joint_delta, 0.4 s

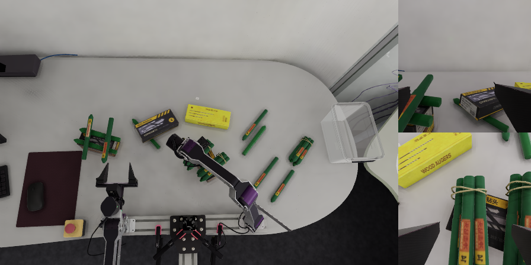R joints 49 114 104 -80 24 96, 300 -55 172, 30 -28 -91, -71 -70 -2, 76. L joints -1 1 1 -2 0 -1, 239 289 194, 100 -1 -3, -1 -100 1, 88. Camera -7 14 1301, 33 -6 -94, -2 -100 5

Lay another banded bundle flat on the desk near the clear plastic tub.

R519530523491499517501
